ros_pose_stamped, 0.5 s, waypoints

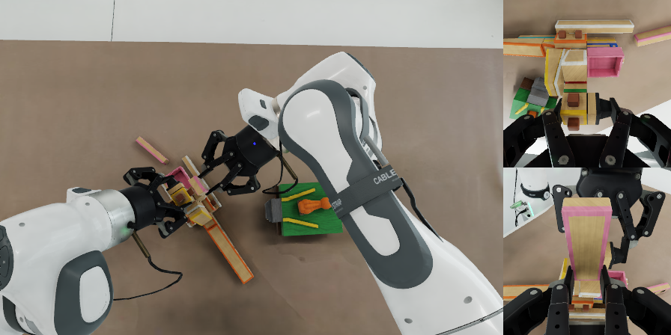R 515 76 230, -48 72 -50, 81 58 6, 31. L 501 139 188, 29 -41 -87, 82 57 0, 64. Camera 452 1 864, 15 -2 -99, 0 -100 2
right_pose: {position: {x: 0.5148, y: 0.0756, z: 0.2304}, orientation: {x: -0.383, y: -0.778, z: -0.252, w: 0.429}}
right_gripper: {position: 0.0309}
left_pose: {position: {x: 0.5007, y: 0.1389, z: 0.1881}, orientation: {x: 0.448, y: 0.856, z: -0.118, w: 0.231}}
left_gripper: {position: 0.0640}

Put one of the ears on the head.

right_pose: {position: {x: 0.5212, y: 0.0792, z: 0.1937}, orientation: {x: -0.400, y: -0.768, z: -0.232, w: 0.443}}
right_gripper: {position: 0.0000}
left_pose: {position: {x: 0.5007, y: 0.1388, z: 0.1881}, orientation: {x: 0.448, y: 0.855, z: -0.119, w: 0.231}}
left_gripper: {position: 0.0241}
